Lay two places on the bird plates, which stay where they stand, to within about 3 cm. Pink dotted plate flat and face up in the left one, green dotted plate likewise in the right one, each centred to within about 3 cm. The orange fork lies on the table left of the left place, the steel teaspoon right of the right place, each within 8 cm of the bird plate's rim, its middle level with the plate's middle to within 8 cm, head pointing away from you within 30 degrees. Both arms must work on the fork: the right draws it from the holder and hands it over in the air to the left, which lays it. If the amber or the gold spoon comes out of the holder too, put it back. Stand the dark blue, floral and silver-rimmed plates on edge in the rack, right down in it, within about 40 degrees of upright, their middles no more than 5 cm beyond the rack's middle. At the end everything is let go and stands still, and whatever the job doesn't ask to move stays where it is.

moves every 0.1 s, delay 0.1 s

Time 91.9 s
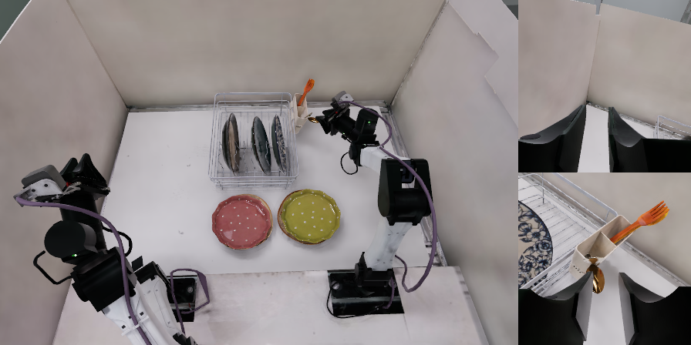C559 R549692427438511578576480562028 L405621334464470588593480531022

R492508500500497500500
R495505500
R497501500
hold
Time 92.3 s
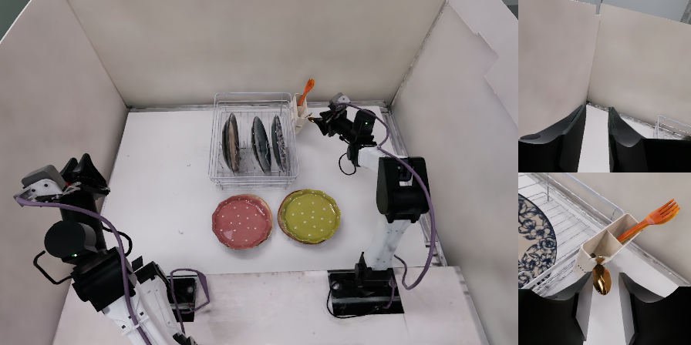C559 R547694427436511576574481564028 L405621334464470588593480531022

hold
hold
hold
hold
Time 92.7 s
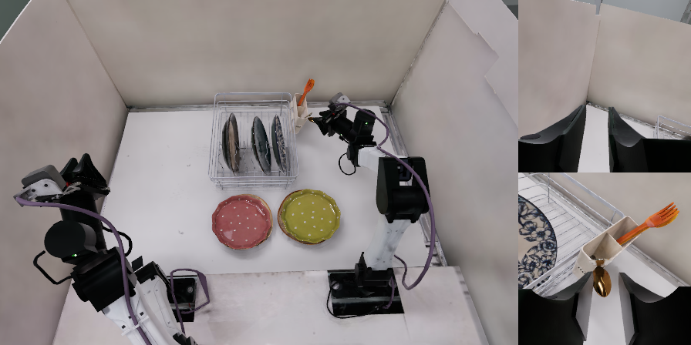C559 R546693428436510576574480565028 L405621334464470588593480531022

R500501501500500500520
R498501502500500500520
R495503505500499500515
R492505508499498500500
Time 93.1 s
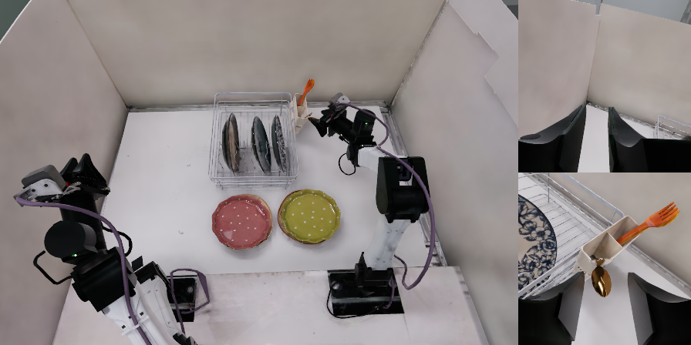C559 R546694428436510576574480565047 L405621334464470588593480531022

R488504512500497500500
R486505514
R486504513500497500500
R487504513
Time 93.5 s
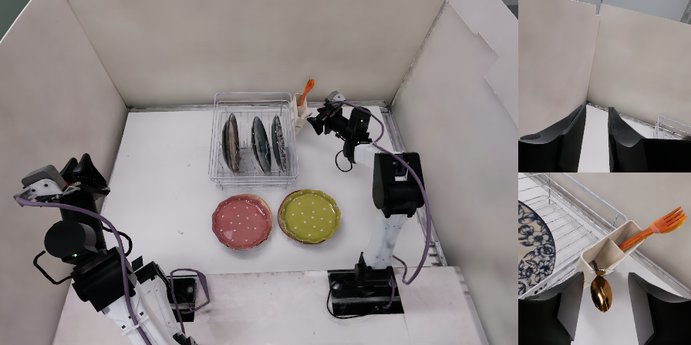C559 R543695431434510575572480566048 L405621334464470588593480531022

R491506508
R494509504498499500500
R498509500
R500505500
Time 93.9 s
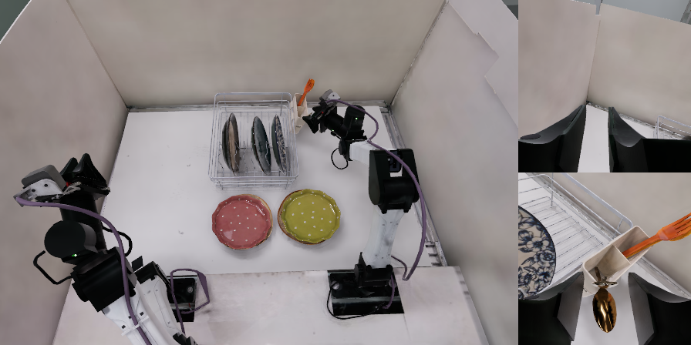C559 R540697434432510573571480568048 L405621334464470588593480531022

hold
hold
hold
R500501500500500500460
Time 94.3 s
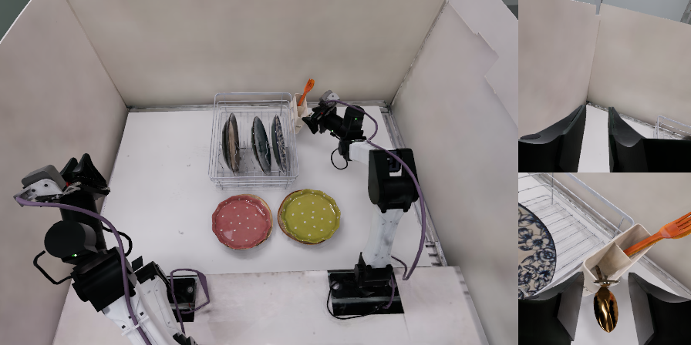C559 R540698434432510573570480568048 L405621334464470588593480531022

R500501500499500500460
R500501500499500500463
R500501500500500500473
R500501500500500500473
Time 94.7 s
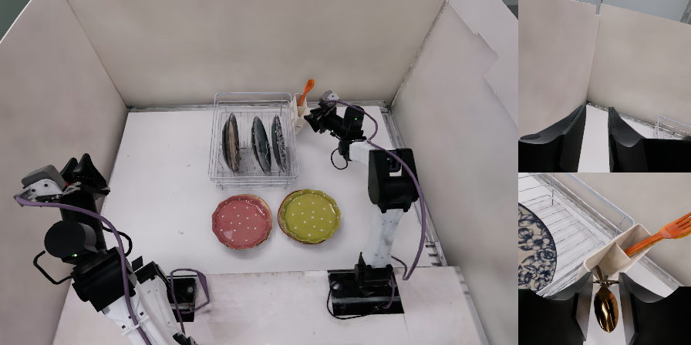C559 R539698434432510573570480568028 L405621334464470588593480531022

R500501500500500500473
R501497498
R501494496
R502484491502501500490
R503475485504501500490
R505463479506501500490
R506451474508501500490
R507443472510501501490
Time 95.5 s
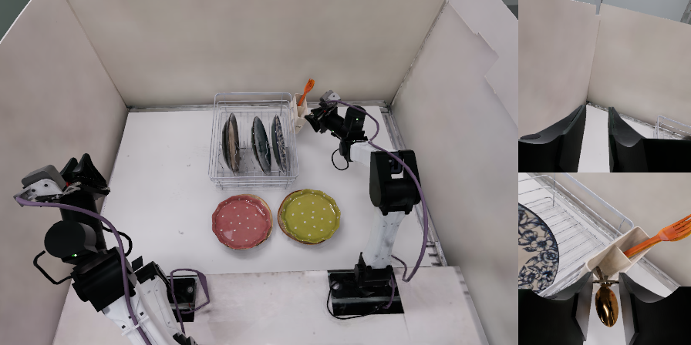C559 R540694432432509573570479568028 L405621334464470588593480531022

R507441471511501501490
R508445468511501500490
R510448466511502500490
R512459457508502500490
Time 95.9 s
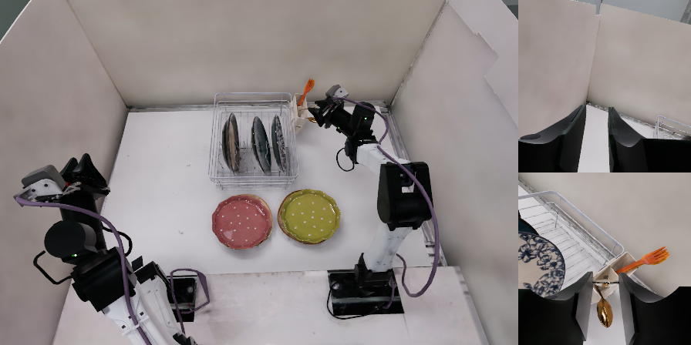C559 R540677425432500574571471565028 L405621334464470588593480531022

R514468450506503500490
R515490437500504499490
R515507428494506498490
R518518432482509496490
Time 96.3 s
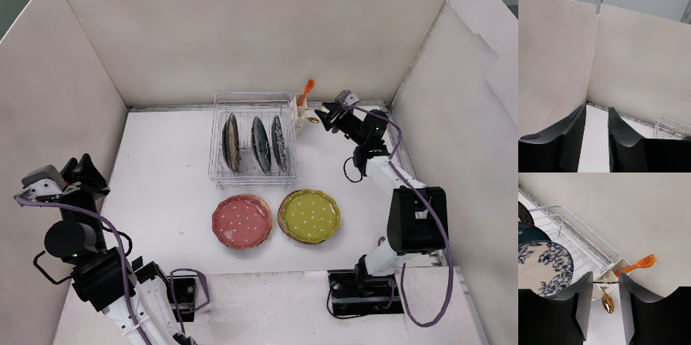C559 R543667410433496575571468562028 L405621334464470588593480531022

R522521441472513493490
R526520454462518491490
R530526460454521489490
R530528464451522488490
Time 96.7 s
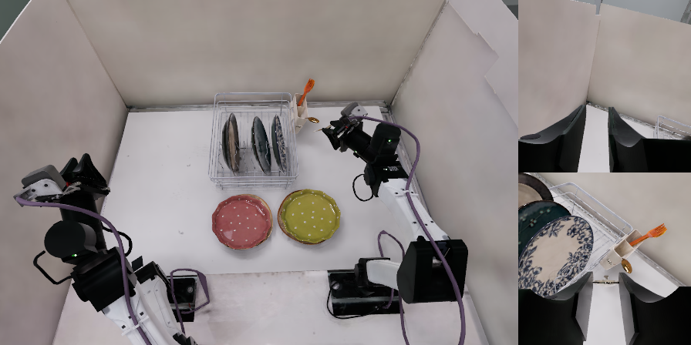C559 R547666393440514579575475561028 L405621334464470588593480531022

R530533462449522488490
R528544460448522488490
R528551461448522488490
R528559461448522488490
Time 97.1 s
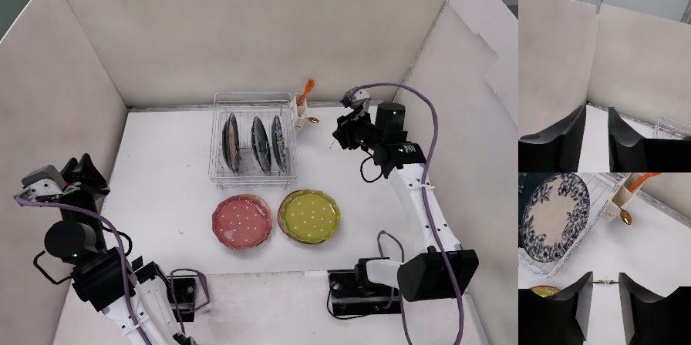C559 R554667387458549576584489553028 L405621334464470588593480531022

R527558460450522489490
R527559461452522489490
R526558462454522489490
R524561462454522488490
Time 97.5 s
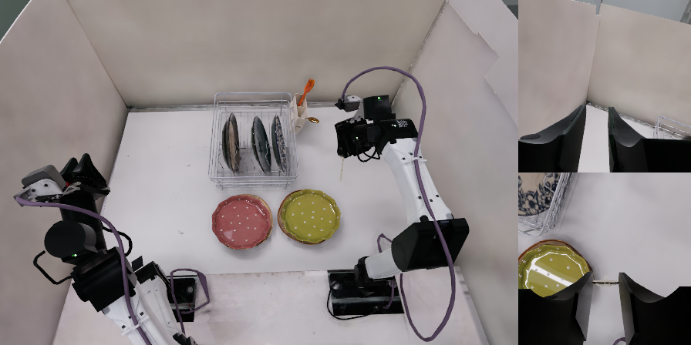C559 R560684380476582551592502540028 L405621334464470588593480531022

R523561463455521488490
R523562463455521488490
R523559464456521488490
R522556467458519488490
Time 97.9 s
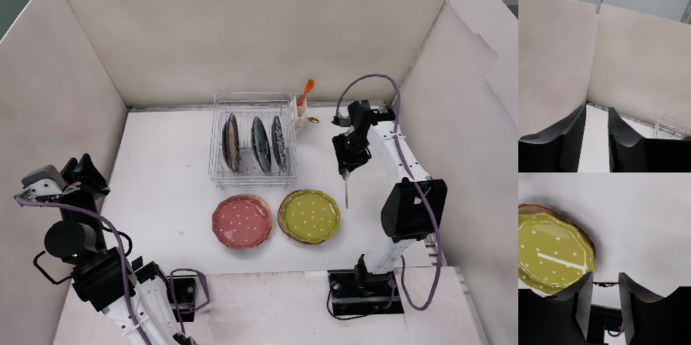C559 R565704373491599514597506523028 L405621334464470588593480531022

R522554470460518489490
R519551475465513491490
R514548480470509493490
R510538483476505494490
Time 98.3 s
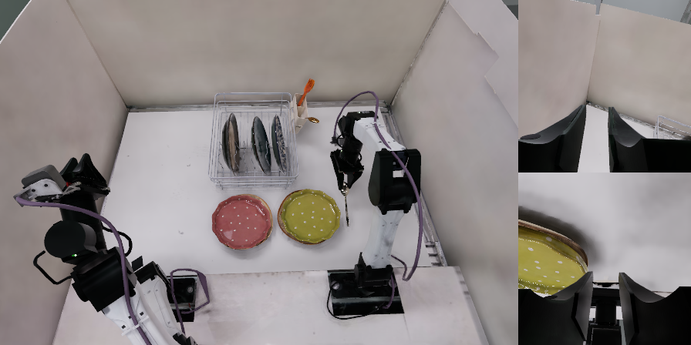C559 R569724369498598479600504508028 L405621334464470588593480531022

R507529484481503495490
R507517484485502496490
R506512485487502496490
R506507486489502496490
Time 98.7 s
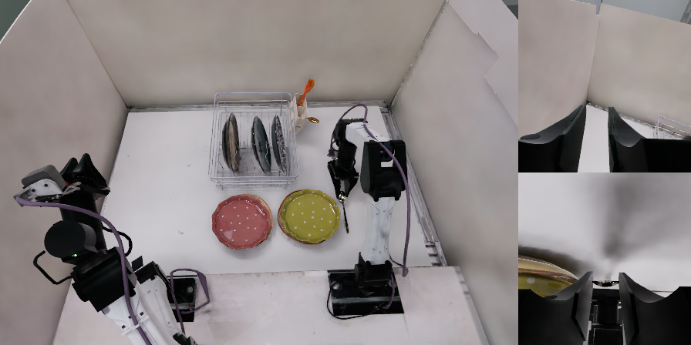C559 R570736367499593464600504506028 L405621334464470588593480531022

R506504486490502496490
R506500486492502496490
R506497487493502496490
R506495488494502496490
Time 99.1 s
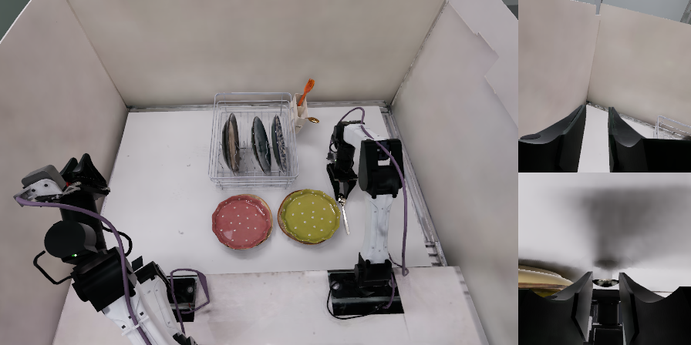C559 R570739366499592460600504506028 L405621334464470588593480531022

R506495488494501497490
R506495488494501497490
R506495488494501497490
R506495488494501497490
R505495488494501497490
R504496490495501498490
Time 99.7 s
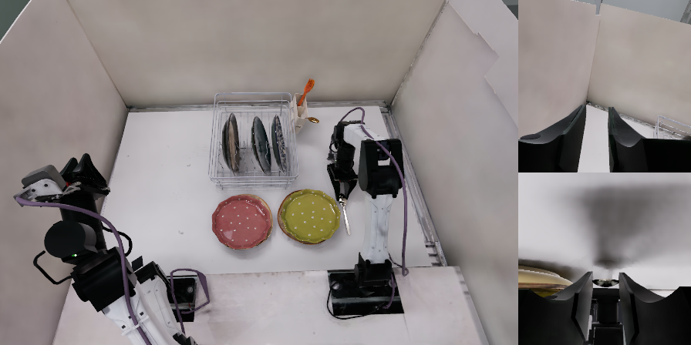C559 R571738366501591459600502505028 L405621334464470588593480531022

R502498492496501499490
R501499495
R500500497
R499501498
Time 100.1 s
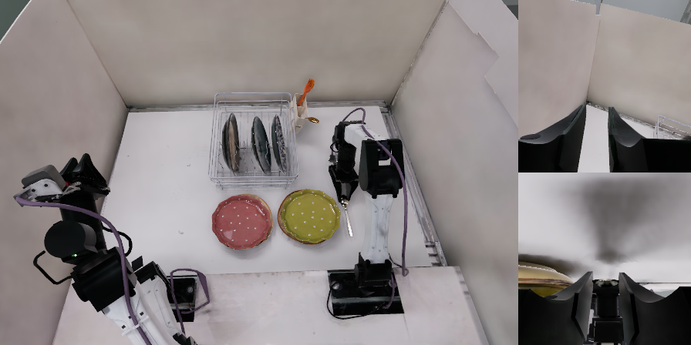C559 R571737364502590456600500504028 L405621334464470588593480531022

hold
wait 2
R499501499500500500514
R499501499500500500511
R499501500500500500510
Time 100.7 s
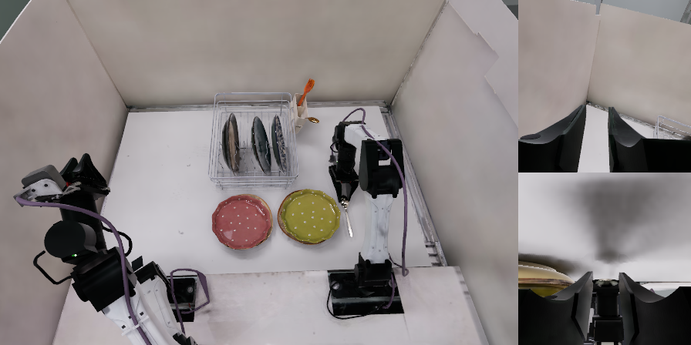C559 R571737363502589455600500504033 L405621334464470588593480531022

hold
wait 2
R499496502503500501500
R500492503504500501500
R499481508510501501500
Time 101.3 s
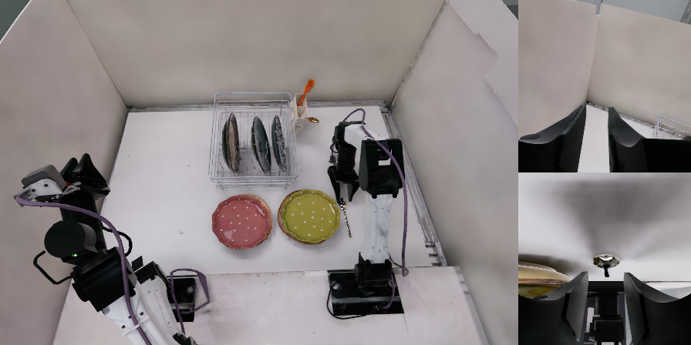C559 R572737363502589455600500504039 L405621334464470588593480531022

R499470515516501500500
R497458528527503500500
R495450540535506499500
R491448555544509498500
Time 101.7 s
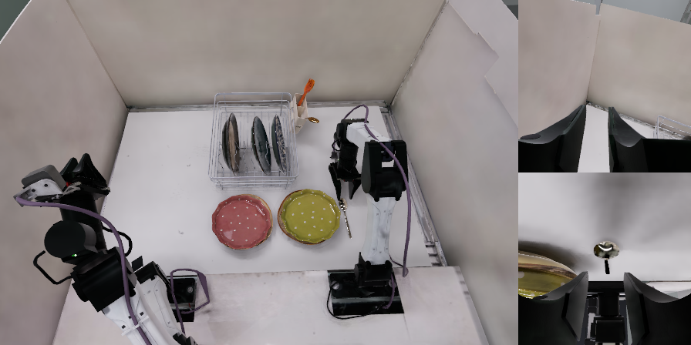C559 R571732365501593464600500502039 L405621334464470588593480531022

R489451565549512497500
R487452572552513497500
R485451576554513497500
R485447578556513497500
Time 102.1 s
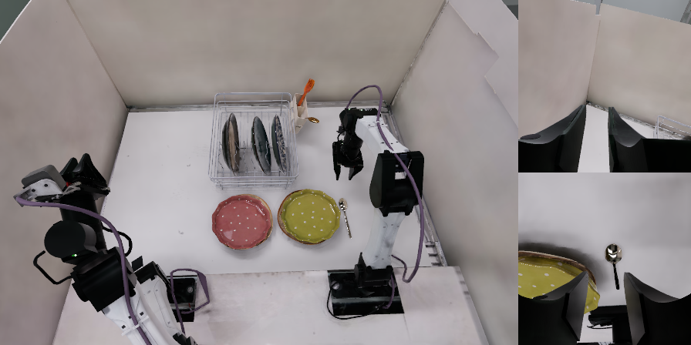C559 R569719380502600503600499492039 L405621334464470588593480531022

R486442580557514498500
R487436581559515498500
R488430583561515498500
R488425581562515498500
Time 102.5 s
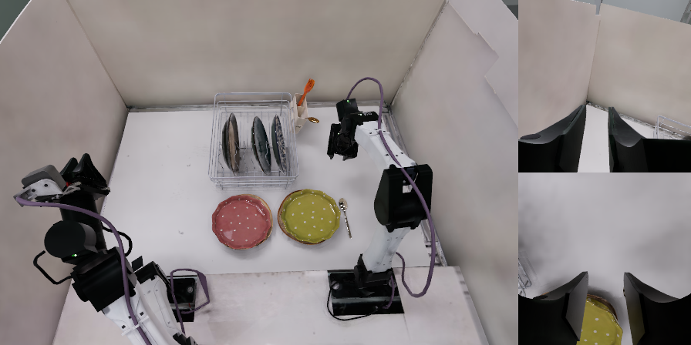C559 R564709396507590543598501481039 L405621334464470588593480531022

R488419580563515499500
R489414578564515499500
R489408574565515499500
R489406571563515500500
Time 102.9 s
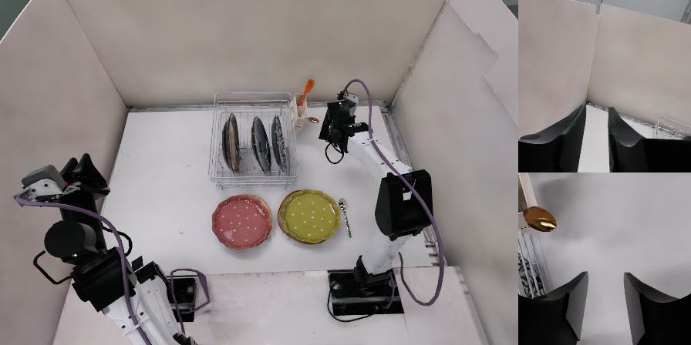C559 R560700413516563576596507473039 L405621334464470588593480531022

R488405569561514501500
R486425569552512501500
R485447567541510500500
R482465569530507500500
